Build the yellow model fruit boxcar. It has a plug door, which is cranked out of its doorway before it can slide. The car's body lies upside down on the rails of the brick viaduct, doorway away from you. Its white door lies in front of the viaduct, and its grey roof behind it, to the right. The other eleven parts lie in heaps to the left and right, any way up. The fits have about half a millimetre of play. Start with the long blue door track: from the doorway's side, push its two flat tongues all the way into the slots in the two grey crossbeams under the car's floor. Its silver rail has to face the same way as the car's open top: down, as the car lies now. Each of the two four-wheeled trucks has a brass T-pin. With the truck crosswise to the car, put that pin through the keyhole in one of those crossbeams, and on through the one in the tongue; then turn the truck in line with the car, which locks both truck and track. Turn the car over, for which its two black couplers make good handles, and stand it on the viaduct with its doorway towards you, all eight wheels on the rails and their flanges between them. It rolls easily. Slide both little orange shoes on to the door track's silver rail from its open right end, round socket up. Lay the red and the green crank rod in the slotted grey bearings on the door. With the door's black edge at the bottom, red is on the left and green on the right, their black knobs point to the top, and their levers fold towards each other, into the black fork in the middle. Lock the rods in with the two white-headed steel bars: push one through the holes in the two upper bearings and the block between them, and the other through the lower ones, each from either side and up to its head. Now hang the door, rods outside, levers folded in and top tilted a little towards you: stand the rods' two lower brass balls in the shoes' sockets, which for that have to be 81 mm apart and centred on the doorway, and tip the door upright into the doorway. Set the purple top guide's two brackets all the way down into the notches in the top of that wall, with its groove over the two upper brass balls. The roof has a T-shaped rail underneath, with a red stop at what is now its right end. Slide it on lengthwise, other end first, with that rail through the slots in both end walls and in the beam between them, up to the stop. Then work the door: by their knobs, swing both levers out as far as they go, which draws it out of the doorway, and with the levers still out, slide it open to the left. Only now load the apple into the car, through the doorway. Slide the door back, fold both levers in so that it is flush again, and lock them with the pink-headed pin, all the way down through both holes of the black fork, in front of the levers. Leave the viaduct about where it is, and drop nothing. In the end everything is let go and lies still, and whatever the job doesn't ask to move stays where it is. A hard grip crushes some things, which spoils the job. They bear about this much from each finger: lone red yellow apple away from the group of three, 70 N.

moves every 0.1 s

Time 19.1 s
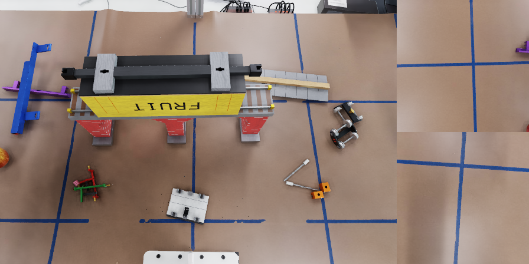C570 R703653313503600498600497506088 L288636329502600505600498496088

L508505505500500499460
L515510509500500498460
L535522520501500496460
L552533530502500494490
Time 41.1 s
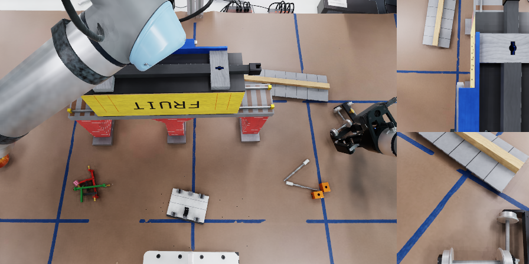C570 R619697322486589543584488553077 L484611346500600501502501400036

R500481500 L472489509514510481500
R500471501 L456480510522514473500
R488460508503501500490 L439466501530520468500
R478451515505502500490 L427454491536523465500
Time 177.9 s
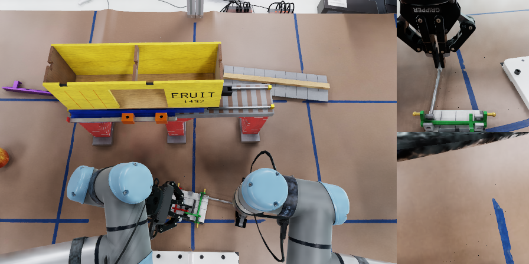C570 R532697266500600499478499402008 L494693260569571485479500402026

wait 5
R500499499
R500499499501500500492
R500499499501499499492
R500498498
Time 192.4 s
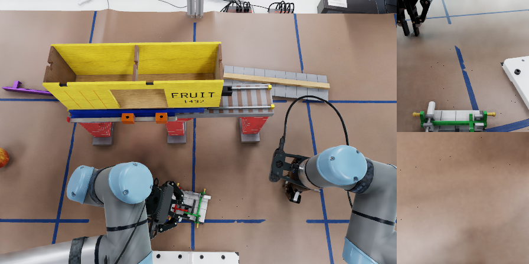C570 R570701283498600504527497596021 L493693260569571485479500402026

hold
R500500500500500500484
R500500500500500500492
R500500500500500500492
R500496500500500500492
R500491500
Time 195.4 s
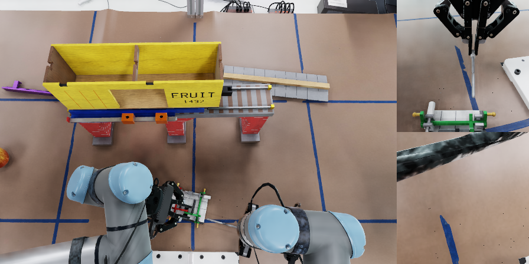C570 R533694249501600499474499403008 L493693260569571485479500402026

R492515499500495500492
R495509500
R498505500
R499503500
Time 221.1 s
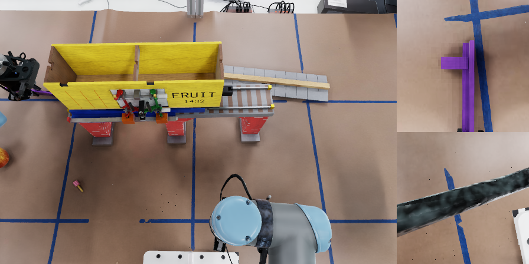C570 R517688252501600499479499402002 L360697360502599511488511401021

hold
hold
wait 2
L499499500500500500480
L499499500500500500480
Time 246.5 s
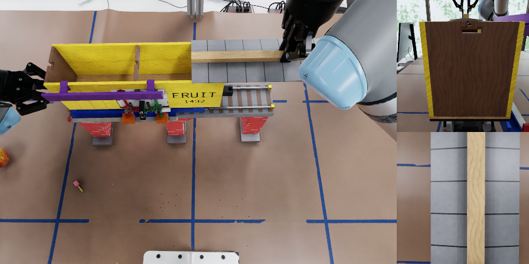C570 R543609332501600501503501400019 L418643329594534503503501400021

R449500498
R449500498
R449500498
R448500498
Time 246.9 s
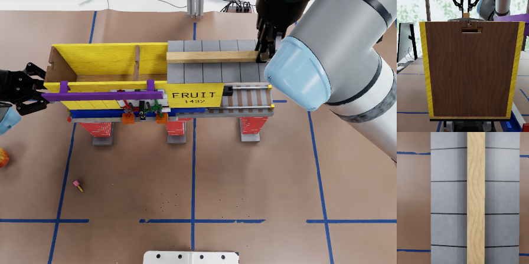C570 R530609331501600501503501400019 L418643329594534503503501400021

R453500498
R459500499
R471500499
R481500499
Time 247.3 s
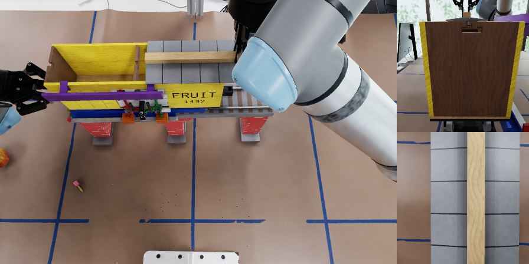C570 R521609331501600501503501400019 L418643329594534503503501400021

R489500499
R494500500
R497500500
hold
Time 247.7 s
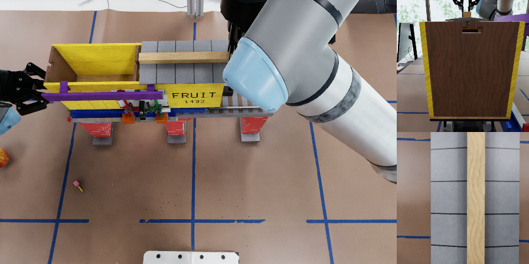C570 R518609331501600501503501400019 L418643329594534503503501400021

hold
R502500500
R502500500
hold
R501500500
R499500500
R497500500
R496500500
R494500500
R492500500
R491500500
R491500500
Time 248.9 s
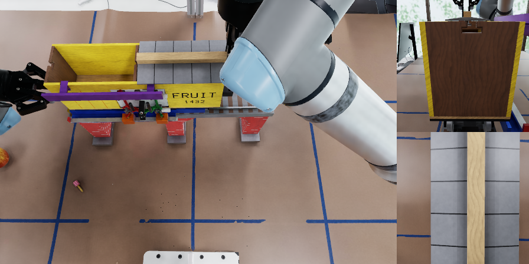C570 R517609331500600501503501400019 L418643329594534503503501400021

R491500500
R492500500
R493500499
R494500499
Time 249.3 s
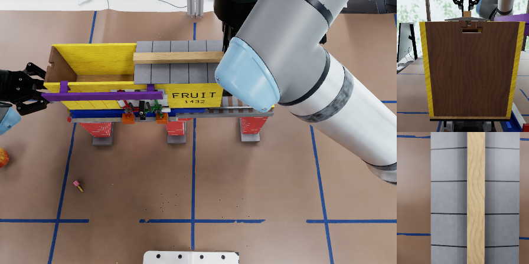C570 R516609331500600501503501400019 L418643329594534503503501400021

R496500499
R497500500
R497500500
R498500500
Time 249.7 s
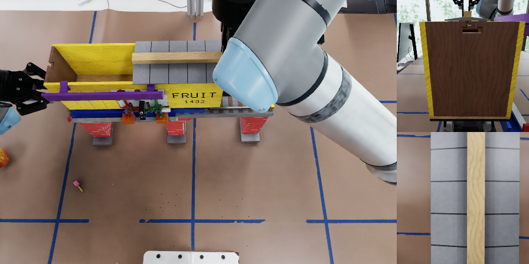C570 R515609331500600501503501400019 L418643329594534503503501400021

hold
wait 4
R493500500
R487500499
R475500499
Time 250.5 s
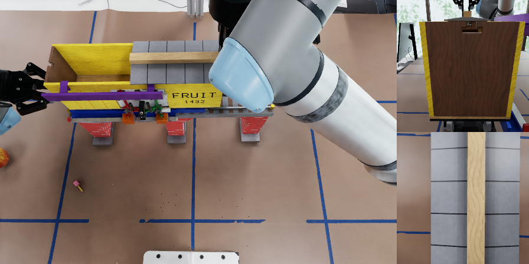C570 R513609331500600501503501400019 L418643329594534503503501400021

R466500499
R459500499
R455500499
R453500499
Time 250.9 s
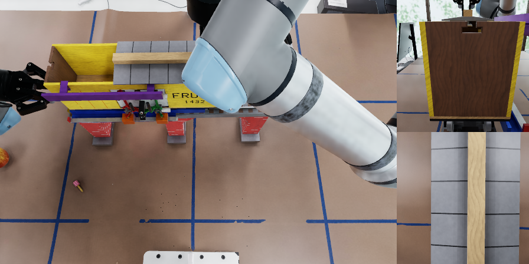C570 R504609330500600501503501400019 L418643329594534503503501400021

R452500499
R452500499
R451500499
R451500499
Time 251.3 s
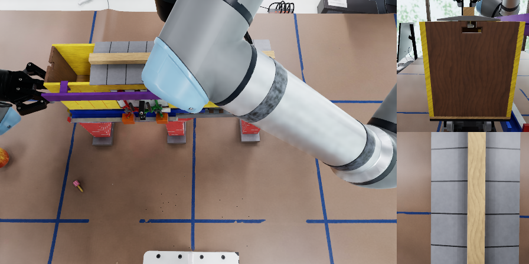C570 R494609330500600501503501400019 L418643329594534503503501400021

R451500499
R451500498
R451500498
R458500499
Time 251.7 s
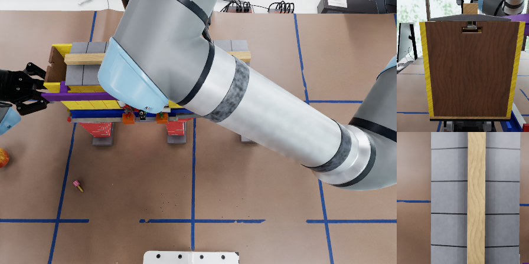C570 R482609330500600501503501400019 L418643329594534503503501400021

R464500499
R473500499
R481500499
R487500500
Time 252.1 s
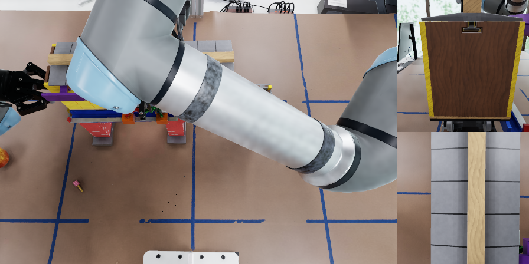C570 R473609330501600501503501400019 L418643329594534503503501400021

R490500500
R492500500
R493500500
R494500500
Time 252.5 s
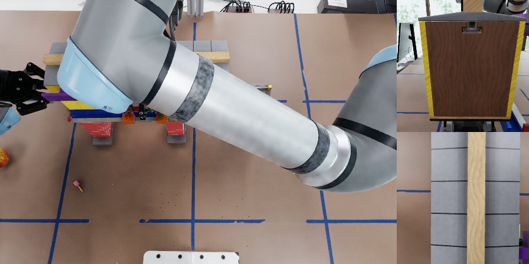C570 R471609330501600501503501400019 L418643329594534503503501400021

R495500500
R496500500
R498500500
hold
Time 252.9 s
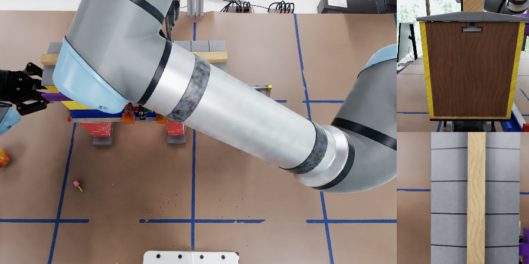C570 R470609330501600501503501400019 L418643329594534503503501400021

hold
hold
hold
R499500500
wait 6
R499500500
hold
hold
hold
hold
hold
R499500499500500500514 L500501500499500500517
R499500499500500500509 L500501500499500500517
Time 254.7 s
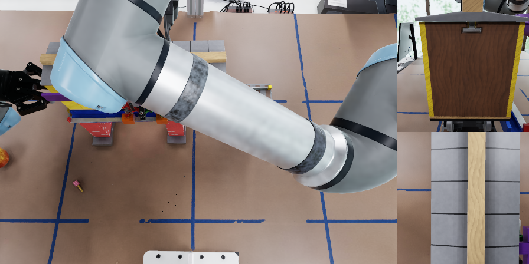C570 R470609330501600501503501400019 L418643329594534503503501400021

R499500499500500500509 L500501500499500500517
R499500499500500500509 L500501500500500500517
R500497500500500500507 L498499500500500500510
R501496500 L495498500
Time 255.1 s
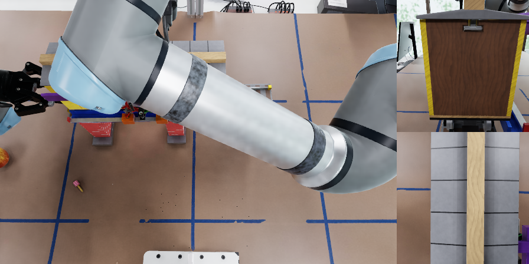C570 R469609329501600501503501400028 L418643329594534503503500400038

R501486500 L486494499
R502478500 L476491499
R515473502501500503500 L467490495496496500500
R528471503502500505500 L462490489493492501500
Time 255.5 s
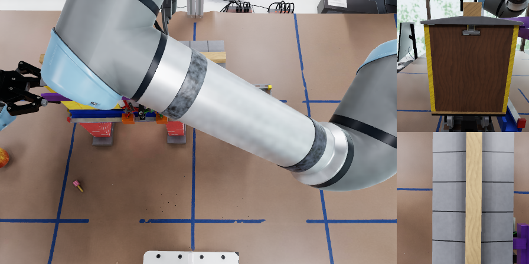C570 R470605329500600501503501400028 L414642328594534503503499400038

R554477502504500510500 L467495474482481502500
R578486501506500513500 L475499461473470503500
R596491497508500515500 L482501451466458506500
R608494494509500516500 L488502443461450508500
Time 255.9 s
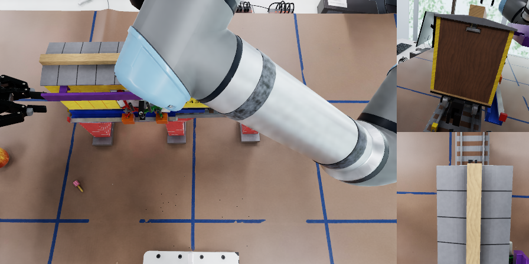C570 R482600329492600505503505400028 L407641322592537513520484403038

R614497491510500515509 L490496446463443512462
R617500489510500513509 L491490450465439515462
R608514492507501511509 L494483464474436518462
R599528496505501509509 L496478476482434521490
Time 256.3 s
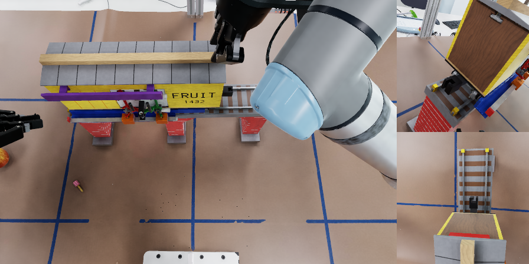C570 R512601327479597513502514401035 L406640309570556543569461439015

R570552503499501507500 L506476492494437522478
R544572509494500505500 L515474504504442524493
R517587511490499502500 L536476510513451523500
R498597512487499501500 L556478513520459522500
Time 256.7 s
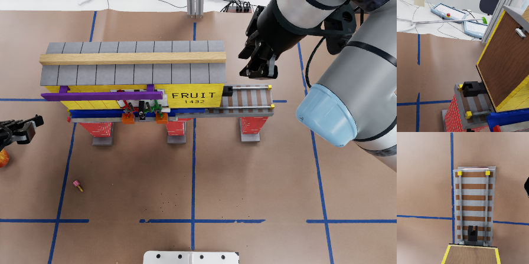C570 R524616329474596510501511401037 L410637309530567568595476482000

R490587509487499500500 L580479509524469519500
R488574506489499499500 L598479504526477517500
R492551503492499499500 L611476496525485514500
R496532501495500499500 L617473490523491511500
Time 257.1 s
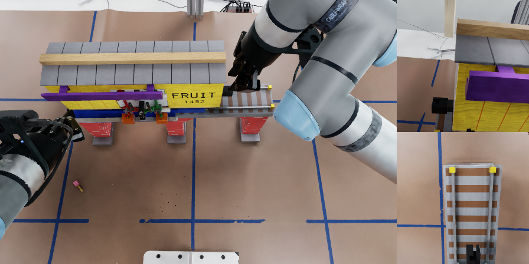C570 R521634331474597501502502400037 L431633311504555584600492501000

R499518500 L617469484520495509500
R500509500 L614465481518498508500
R501505500 L595467482514500506500
R501503500 L577469484511501504500
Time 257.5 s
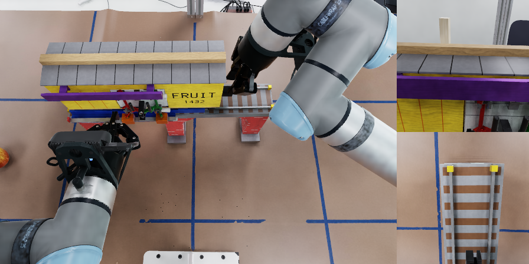C570 R520637331474597500502500400037 L458626307498542591600499503000

R501502500 L551478488507501503500
L531485493505500501500
L517492496
L508496498
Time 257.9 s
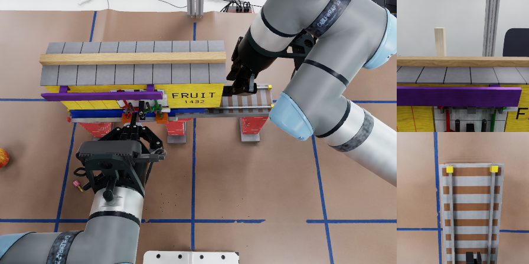C570 R521637331474597499502500400037 L467622305498537593600500502000

L504498499
hold
hold
hold
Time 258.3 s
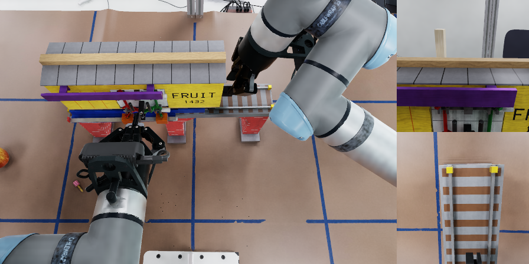C570 R521637331475597499502500400037 L469621305497537593600500503000

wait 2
R499503500
R498506500
R497512500
R495518500
R495520500
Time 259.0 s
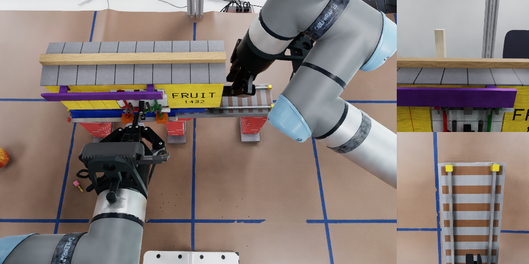C570 R520639331474597500502500400037 L469621305497536593600500503000

R495520500
R496516500
R497513500
R498509500
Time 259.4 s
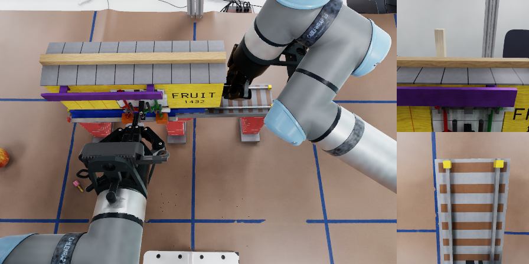C570 R519643331474597500502500400037 L468622305497537593600500503000

R499506500
R500504501
R500502501
hold
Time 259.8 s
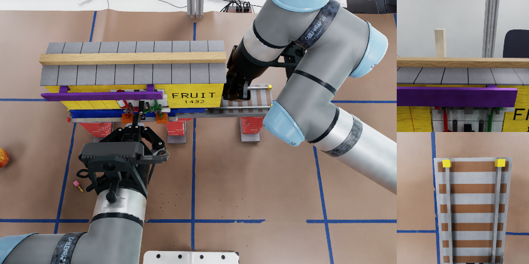C570 R519644331474597500502500400037 L468622305497537593600500503000

hold
hold
hold
hold
R500499500500499500464
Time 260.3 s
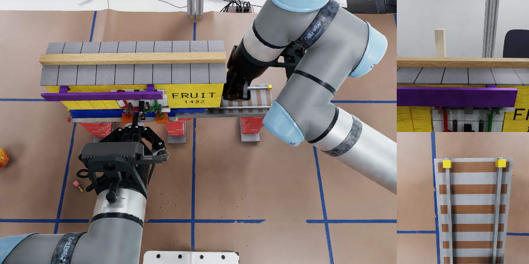C570 R519644331475597499502500400037 L468622305497537593600500503000

R500499500500499500464
R500499500500499500464
hold
R500499500500500500474
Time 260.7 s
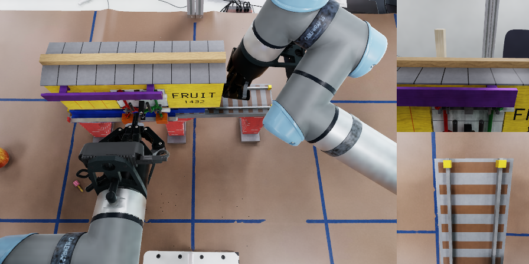C570 R519645331475597499503500400021 L468622305497537593600500503000

R500499500500500500479
R500499500500500500479
R500500500500500500479
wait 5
L499502505
L499504510
L498507518
L498512524
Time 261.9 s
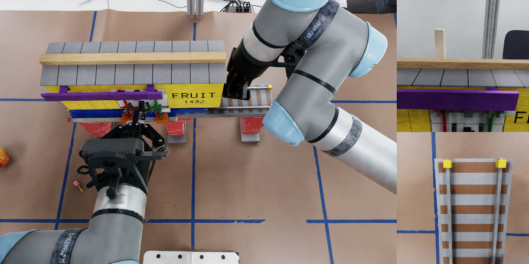C570 R519644331475597499503500400021 L468622307498536593600499503000

L498512524
L498511523
L498510520
L498509518
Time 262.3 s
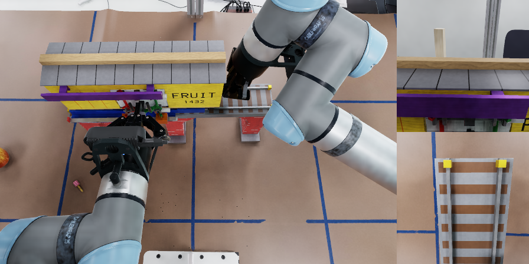C570 R519644331475597499503500400021 L468624312498536593600499503000

L498507513
L499506509
L499505504499501501514
L499505501499501501507
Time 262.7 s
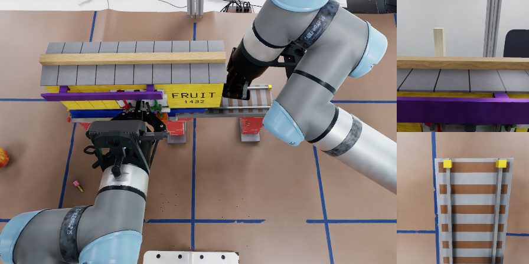C570 R519644331475597499503500400021 L468625315498537593600499503000

L499504498499500501512
L499504497499500501512
L499503496500500501506
L500503494500500500511
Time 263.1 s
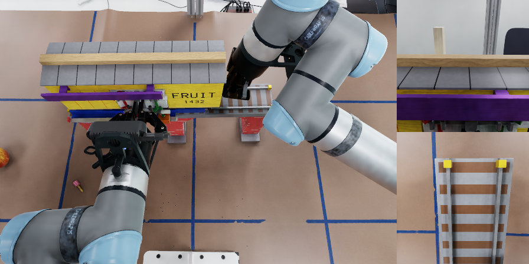C570 R519644331475597499503500400021 L468626314498537593600500502012

L500502493500500500513
L499501493500500500513
L499501493500500500514
L499501492500500500513
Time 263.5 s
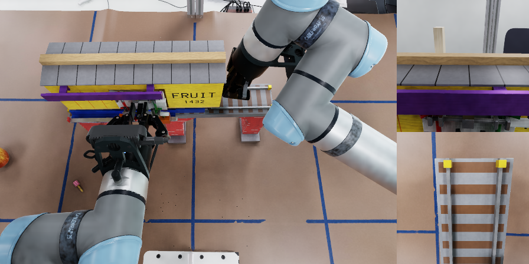C570 R519644331475597499503500400021 L468626313498537593600500503024

L499501493500500500513
L500501493500500501513
L500500494500500501511
L500500495500500501510
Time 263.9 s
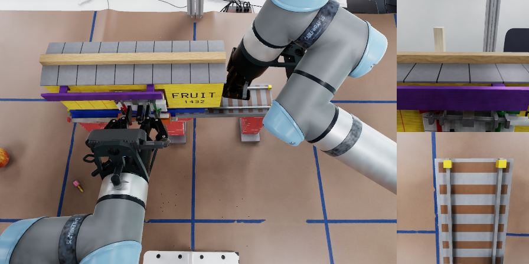C570 R519644331475597499503500400021 L468626311498537593600500503037

L500500496500500500511
L500500497500500500509
L500500498500500500508
L500500499500500500508
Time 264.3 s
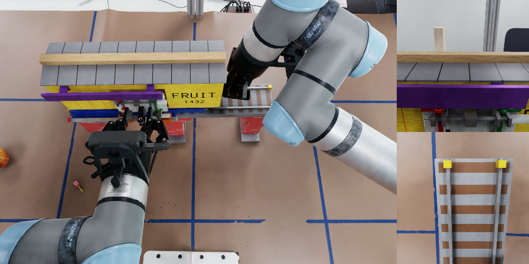C570 R519644331475597499503500400021 L468626311497537593600500503046

hold
hold
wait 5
L500501500500500500496
hold
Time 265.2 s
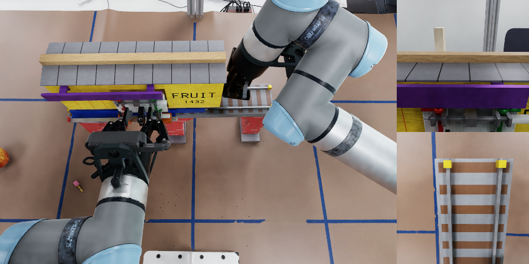C570 R519644331475597499503500400021 L468626310498537593600500503046

hold
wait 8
L498499500
L496499499
L486499499
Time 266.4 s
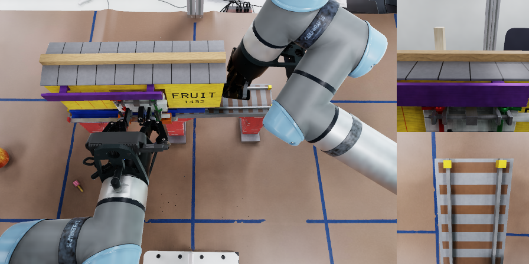C570 R519644331475597499503500400021 L468626310497537593600500503042

L476499499
L465498498
L457498498
L451498498
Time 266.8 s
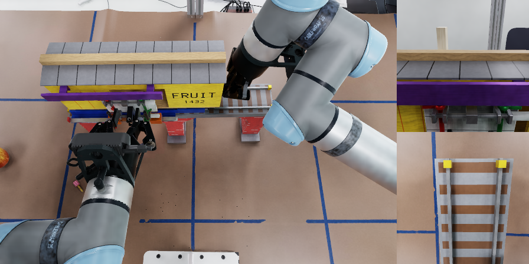C570 R519644331475597499503500400021 L460626310497537593600500503042

L448498499
L447498499
L448498499
L455498499
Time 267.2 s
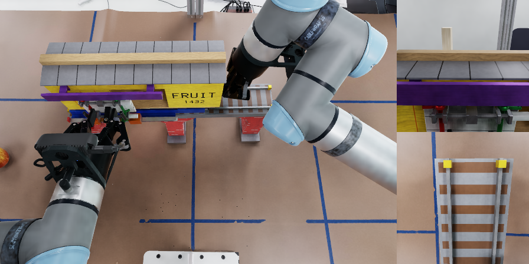C570 R519644331475597499503500400021 L448626310497537593600500503042

L463498499
L473498499
L481498499
L489498499
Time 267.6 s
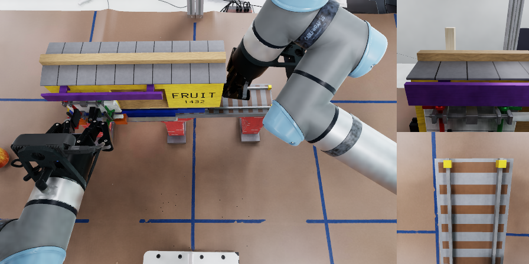C570 R519644331475597499503500400021 L440626310497537593600500503042

L494498500
L497498500
L498498500
hold
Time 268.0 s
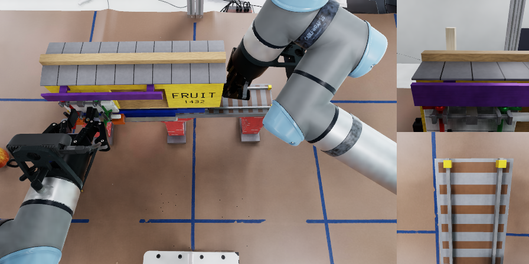C570 R519644331475597499503500400021 L439626310497537593600500503042

hold
hold
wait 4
L501500497
L501499495
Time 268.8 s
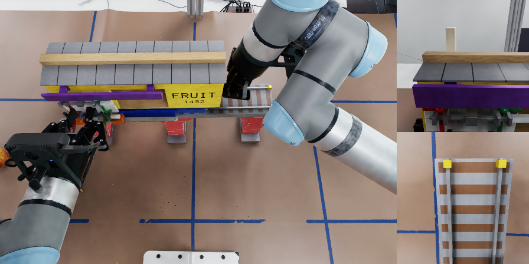C570 R519644331475597499503500400021 L439626309498537593600500503042

L501495486
L501492478
L494495470498498499500
L487500465496496499500
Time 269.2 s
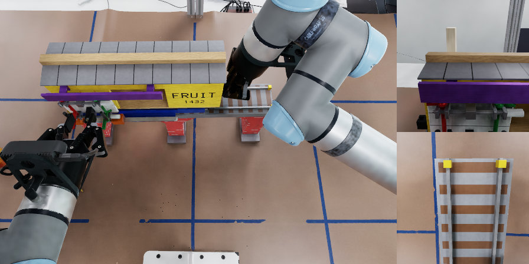C570 R519644331475597499503500400021 L439624305497537593600500503042

L466519468493490497500
L447536472490484496500
L429553477488478495500
L416565481488473495500
